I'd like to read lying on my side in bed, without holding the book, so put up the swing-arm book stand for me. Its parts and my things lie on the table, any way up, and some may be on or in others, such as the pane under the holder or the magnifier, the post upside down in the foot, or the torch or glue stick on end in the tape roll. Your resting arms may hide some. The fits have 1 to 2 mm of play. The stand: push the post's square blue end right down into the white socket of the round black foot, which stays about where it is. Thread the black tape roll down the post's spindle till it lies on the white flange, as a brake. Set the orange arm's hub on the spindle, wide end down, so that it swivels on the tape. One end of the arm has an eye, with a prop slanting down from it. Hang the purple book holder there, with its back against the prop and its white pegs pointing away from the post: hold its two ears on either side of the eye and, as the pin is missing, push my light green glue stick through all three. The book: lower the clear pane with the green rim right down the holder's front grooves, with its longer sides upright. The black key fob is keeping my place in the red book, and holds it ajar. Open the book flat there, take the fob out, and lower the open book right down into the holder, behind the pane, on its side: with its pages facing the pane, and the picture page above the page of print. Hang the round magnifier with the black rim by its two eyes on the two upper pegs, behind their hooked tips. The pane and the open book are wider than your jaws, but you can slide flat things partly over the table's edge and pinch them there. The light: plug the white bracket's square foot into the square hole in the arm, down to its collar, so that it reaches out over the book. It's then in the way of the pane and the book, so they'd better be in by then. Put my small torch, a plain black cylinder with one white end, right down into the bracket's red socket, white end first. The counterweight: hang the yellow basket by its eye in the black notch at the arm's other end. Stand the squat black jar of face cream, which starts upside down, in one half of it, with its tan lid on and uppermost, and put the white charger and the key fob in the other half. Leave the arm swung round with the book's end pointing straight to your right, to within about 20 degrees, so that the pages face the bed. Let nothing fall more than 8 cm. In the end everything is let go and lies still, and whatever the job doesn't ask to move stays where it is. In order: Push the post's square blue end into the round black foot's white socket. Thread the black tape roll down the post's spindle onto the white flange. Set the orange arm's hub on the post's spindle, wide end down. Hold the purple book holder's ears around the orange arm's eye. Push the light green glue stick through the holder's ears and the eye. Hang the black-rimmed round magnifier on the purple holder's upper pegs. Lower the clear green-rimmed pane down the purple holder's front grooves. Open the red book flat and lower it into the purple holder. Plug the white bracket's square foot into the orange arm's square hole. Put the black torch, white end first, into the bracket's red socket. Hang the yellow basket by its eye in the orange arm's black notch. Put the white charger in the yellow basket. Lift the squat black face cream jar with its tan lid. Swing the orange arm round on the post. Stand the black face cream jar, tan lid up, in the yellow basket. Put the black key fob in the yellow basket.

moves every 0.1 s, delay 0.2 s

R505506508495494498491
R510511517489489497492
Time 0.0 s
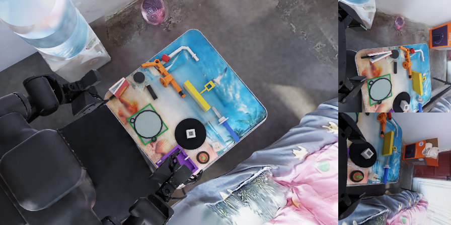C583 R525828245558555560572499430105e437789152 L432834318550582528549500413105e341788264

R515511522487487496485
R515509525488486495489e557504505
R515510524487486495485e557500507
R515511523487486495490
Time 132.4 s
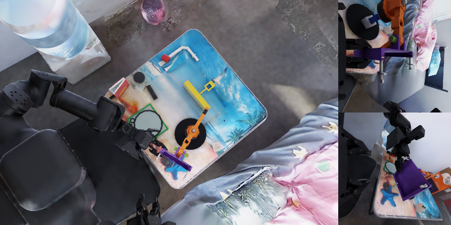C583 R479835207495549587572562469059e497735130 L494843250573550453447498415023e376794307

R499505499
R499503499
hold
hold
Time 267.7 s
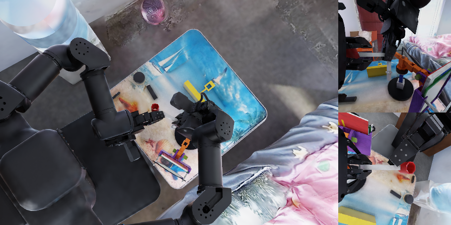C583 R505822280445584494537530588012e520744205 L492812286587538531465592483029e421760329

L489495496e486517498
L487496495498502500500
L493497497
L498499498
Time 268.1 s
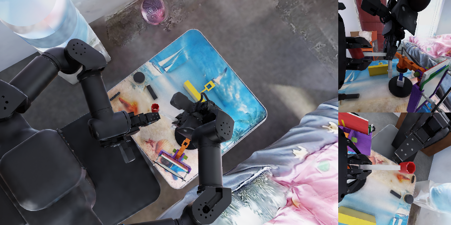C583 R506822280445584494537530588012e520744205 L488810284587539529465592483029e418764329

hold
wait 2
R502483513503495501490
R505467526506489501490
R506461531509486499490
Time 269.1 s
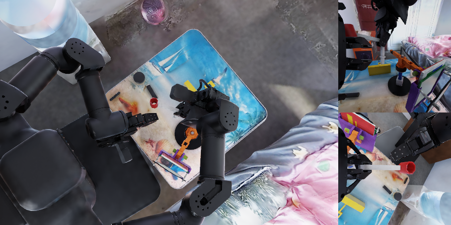C583 R507807289447584492514518597012e519740212 L487810284588539528465592483029e416764329

R499486497509485497490
R498489492509484497490
R498491490509484497490
R498494486509484497490
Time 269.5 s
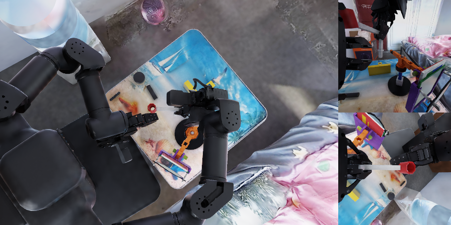C583 R507801288452587492492505600012e520738211 L487810284588539528465592483029e416764329

R498496484509484497490
R498498482508484496490e505490487
R498499481507484496490e505490488
R501500478506483495490
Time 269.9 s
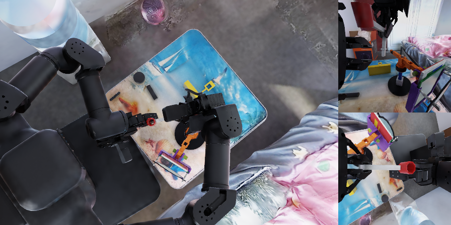C583 R506800282457590493470493595012e522737206 L487810284588539528465592483029e416764329

R501501477506483495490
R501502476505483495490
R501503476505483495490
R504504476504483495490
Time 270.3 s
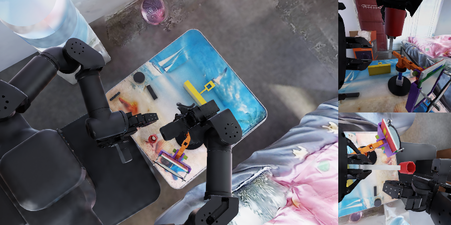C583 R506801272466594491447489584012e524734200 L487810284588539528465592483029e416764329

R505504475503483494490
R507504477502485494490
R506502481501487495490
R506501485501490495490
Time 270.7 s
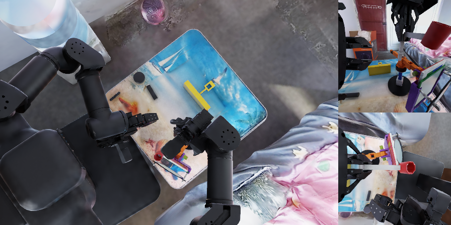C583 R509803262477597488428491569012e524734195 L487810284588539528465592483029e416764329

R503500492501495497490
R503500494500496498490
R504500494500494497490
R505501494500494497490
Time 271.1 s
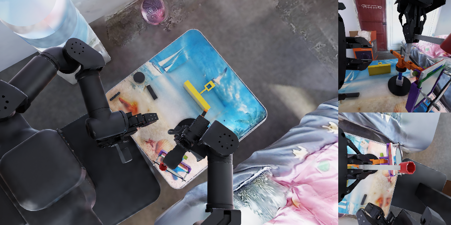C583 R511803258483598487421494561012e525733193 L487810284588539528465592483029e416764329

R504500494500495498490
R505500494500496497490
R505500494500496497490
R504500495501496498490
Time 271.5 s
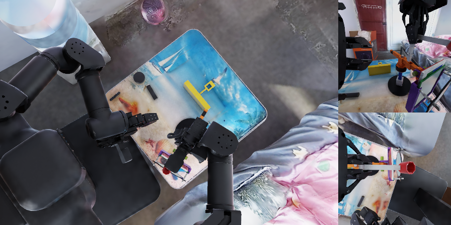C583 R513804255488598486417498555012e525733192 L487810284588539528465592483029e416764329

R502500497e501494499
Re501494501
hold
hold
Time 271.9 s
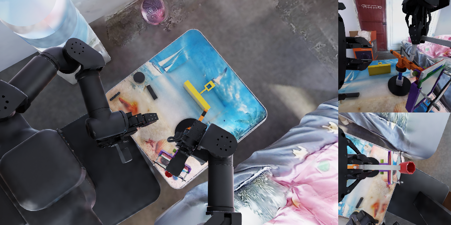C583 R514804254490598486415498553012e525732192 L487810284588539528465592483029e416764329

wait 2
R500502502499500499490
R499505502498500499490
R499506502
R500507501
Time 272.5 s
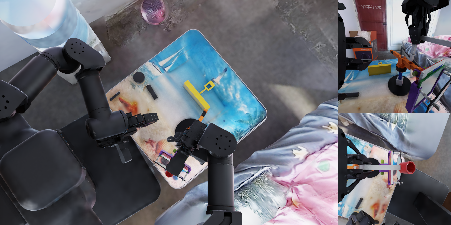C583 R513805254491598485415500553012e525732192 L487810284588539528465592483029e416764329

R500508500
R499509500
R499509500
R499509500
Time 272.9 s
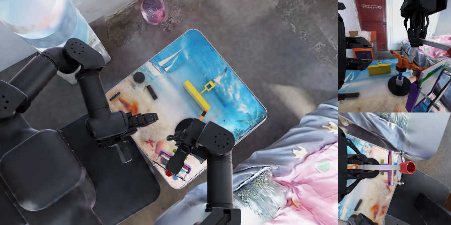C583 R514808254491598484415501553012e525733194 L487810284588539528465592483029e416764329

R500509501
R500509501
R499507500
R499507500
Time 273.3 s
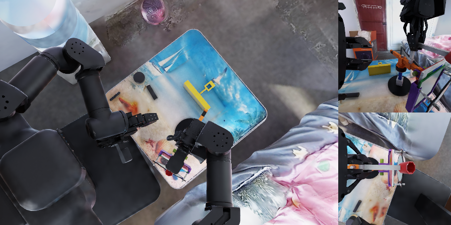C583 R514811255491598484415501553012e524735194 L487810284588539528465592483030e416764329

R500507501
R500507500
R499504500
R499502500
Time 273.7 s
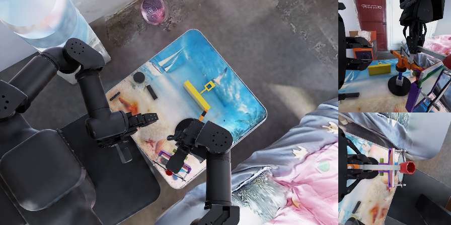C583 R514813255491598484415500553012e524736195 L487810284588539529465592483030e416764329

hold
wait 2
R499502500
R500502500500500500521
R500501500500500500521
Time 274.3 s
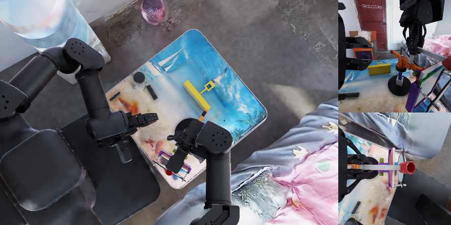C583 R514814255491598484415500553012e524736195 L487810284588539529465592483030e416764329

R500501500500500500517
R499500500500500500505
hold
hold
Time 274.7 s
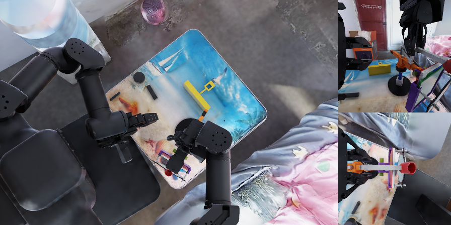C583 R514814255491598485415500553031e524736195 L487810284588539529465592483030e416764330

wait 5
R501497500 L500505504499499503500
R501493501 L499510507497499506500
R502490502 L499511510497499507500
R502489502 L499510510498499506500
R502491501 L500508508498499505500e509477507
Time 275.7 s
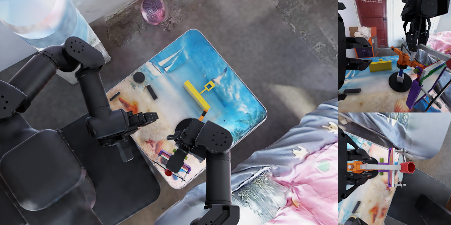C583 R514812255491598484415500553031e524736195 L487814286584546528458588479030e417761331

R504490501 L500509508498499506508e511474508
R505487501 L500510511499500506508
R507485502 L499512510498500507505
R508485502 L499511510498499507500
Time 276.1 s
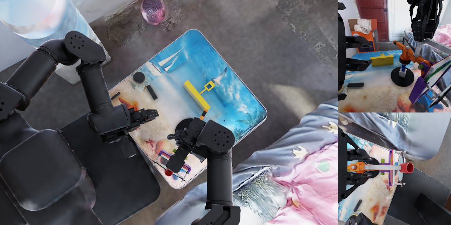C583 R514808255491598484415500552031e524733195 L486818289579555527451584475036e419753334

R507489501 L500507508498499505500e507480504
R510495499 L500507508498499504500e508479503
R514499497 L500507508499499504500
R516501497 L500507508499499504500
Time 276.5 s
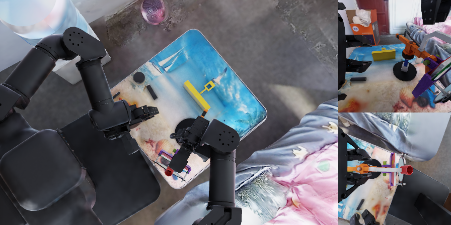C583 R517804256491598484415500552031e525731195 L486822291574562525444578471037e421748336

R516501497 L500507507499500505500
R515501497 L500507508499500505500
R514501497 L500507508499499504500
R514502497 L500507508498499504500
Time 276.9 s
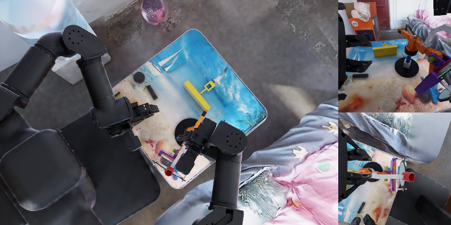C583 R524804254491598484415500552031e525731196 L485826293569569524438572469037e421744337

R509501499 L500504506e502491501
R509501498 L500503507500499502507e503491501
R512502498 L499506506499499504507
R515502497 L500508506498499505505
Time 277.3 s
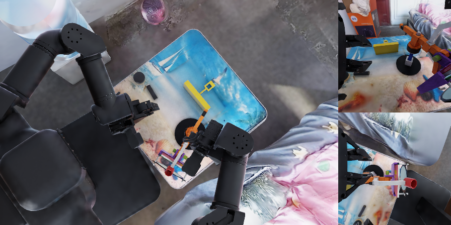C583 R528805253491598484415500552031e524732197 L485828295565573523435568467040e422741337

R514502497 L501507507499499504500
R514502497 L500507508499499504500
R515502497 L500507507499500504500
R515502497 L500506507499500504500
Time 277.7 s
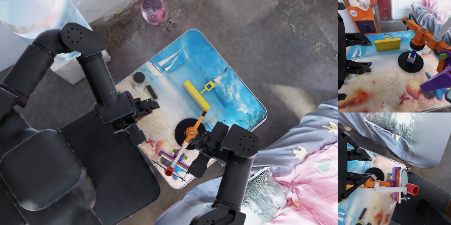C583 R534805251491598484415501552031e524732198 L485832297559577522431563464043e422739337

R510502498 L500504506
R504501500 L500506507498499504500
Re500494502 L499510508497499506500
Re501492501 L501511512498499506500
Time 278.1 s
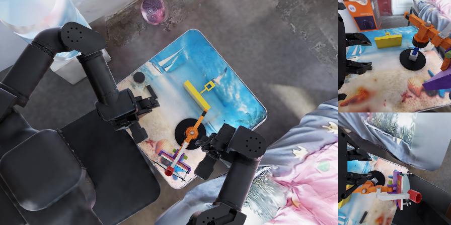C583 R537806250490598485415500553031e524733200 L484835299554582519427557462043e422738338

R502498500 L500512512498499507500
L500509510498499506500
L500508509498499505507
L500510509498499506507
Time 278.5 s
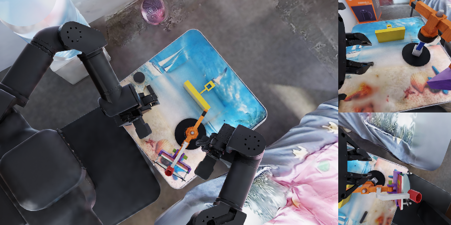C583 R537806250491598484415500553031e524731200 L484839302547587517423549459043e423736338

L500511510498499507505
L500511511498499507500e500501500
L500509510498499505500e499503501
Re501493501 L499510508498498505500
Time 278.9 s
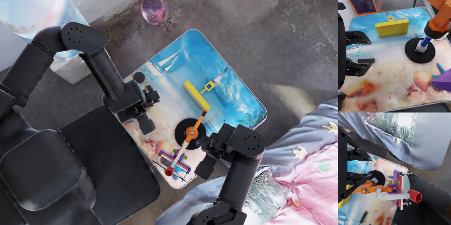C583 R537806250491598485415500553031e524731200 L483843305538592514419540457050e423735337

Re501492501 L499511508497499507500
R501499499 L499513510497499507500
L500512512498499507500
L500509510499499505500
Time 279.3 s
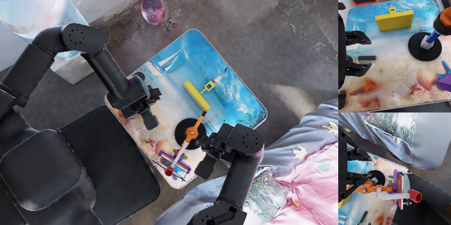C583 R537806250491598485415500553031e524730201 L483848307529595510416530454050e424736337

L500508509498499505500
L499509508498499506500
L500509509499499505500
Re500492502 L500508508498499505500e499508499
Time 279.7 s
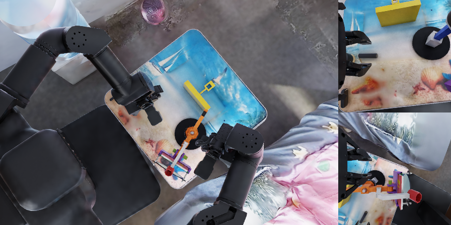C583 R537806250491598485415500553031e524729201 L482852310520598508415521452050e425736335

Re500491502 L498509507498499505500e498509500
R502498500 L499507506498499504500
L500505504499500503500
L500505504499500503500
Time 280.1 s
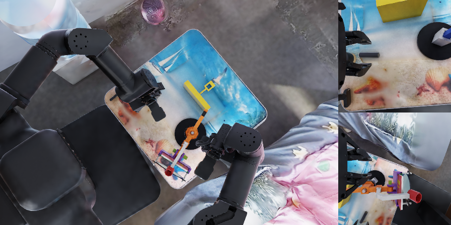C583 R537806250491598485415500553031e524727201 L482855313513599505414514451050e426738334

L499506504499500503500
L499506505499499503500
L498505504
Re500492502 L499505504499500502500e497508500
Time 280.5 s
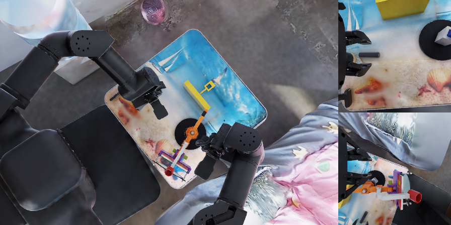C583 R537806250491598485415500553031e524726201 L482857314509600503414510450050e427740334

Re500491502 L498505503499500503500e497508500
R502499500 L499504503
R500500500 L500504503499499502500
L500504502499500503500
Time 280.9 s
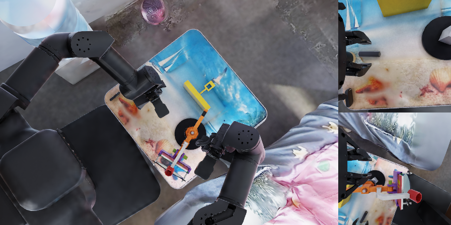C583 R537806250491598485415500553031e524725201 L481859315506600502414507450050e427741333

L500504504499500503500
L499505504
Re500492502 L498505505499500502500
Re500491502 L498505503499500503500
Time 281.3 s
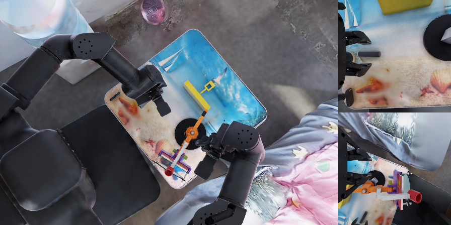C583 R537806250491598484415501552031e524724202 L482860316503600501414503449050e427743332

R502498499 L499503503e497508500
Le496507501
hold
hold
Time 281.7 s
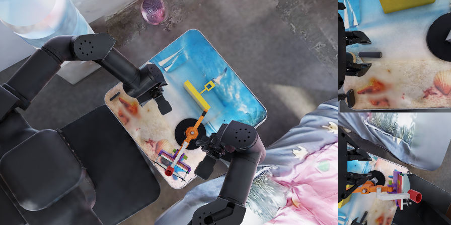C583 R537806250491598485415500553031e524723202 L481862317501600500414501449050e427744332

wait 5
L500506500500500500493
L499512501500500500493
L499515501500500501495
L499511502
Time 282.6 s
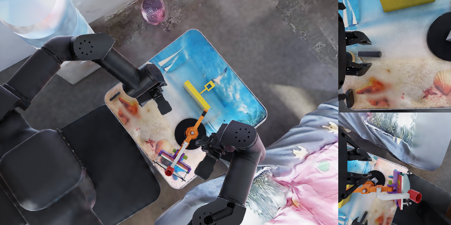C583 R537806250491598485415500553031e524722202 L481864317500600499414500449044e427747331

L500511501e497512498
L499512501e495514497
L498511499
L500510501
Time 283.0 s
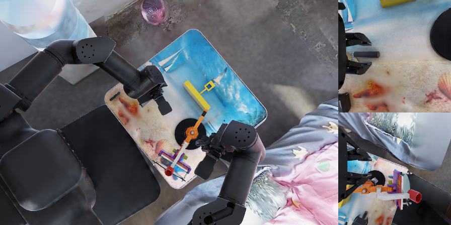C583 R537806250491598485415500553031e524722202 L481868317500600500414500449044e427750330

L502510501
L500510500
L500506501
L500503501
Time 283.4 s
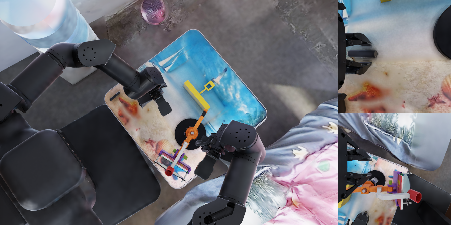C583 R537806250491598485415500553031e524722202 L481872317500600499414500449044e426753328

Le496504501
L500500500500500500460e496503502
L499500500499500500460
L500500500500500500469
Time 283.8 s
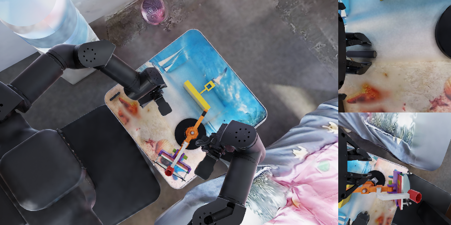C583 R537806250491598485415500553031e524722202 L481873317500600499414499449026e426755328

L500500501500500500481
L500500500500500499481
L501500500500500499481
L500494500
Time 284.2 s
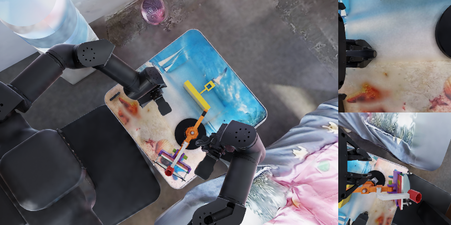C583 R537806250491598485415500553031e524722202 L481873317500600499414500449020e425755329

L500488500
L502489501
L504488502
L502486501
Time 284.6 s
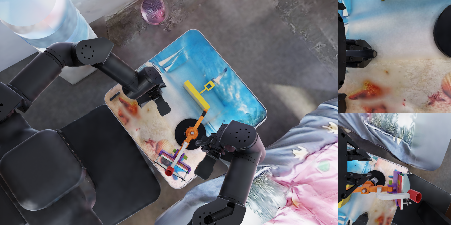C583 R537806250491598485415500553031e524722202 L480870317500600499414500449020e425753330

L503484502
L502488501
L501494501
L501498500e497503501
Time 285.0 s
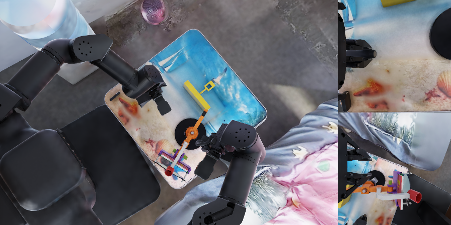C583 R537806250491598485415500553031e524722202 L480865317500600499414500449020e424751332

L502499501e498504500
hold
hold
hold
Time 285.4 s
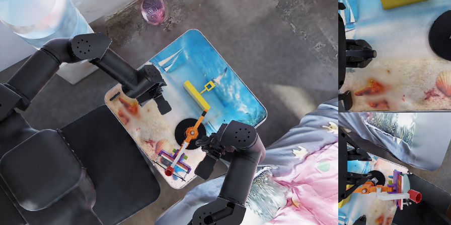C583 R537806250491598485415500553031e524722202 L481865317500600499414500449020e423750332

hold
L501496496499500499490
L503493491497501498490
L504491488496501497490
L505489489496501496490
L505489488496501496490
